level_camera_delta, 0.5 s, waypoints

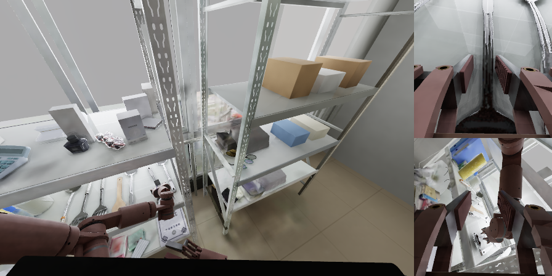R -125 586 143, -96 3 29, 13 -85 52, 37. L -315 793 520, -43 70 57, 80 0 60, 31. Base. Camera 811, 0 61 79, 100 0 0

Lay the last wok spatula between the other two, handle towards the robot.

R500500500500500500502 L501499501500500500469 B500500499
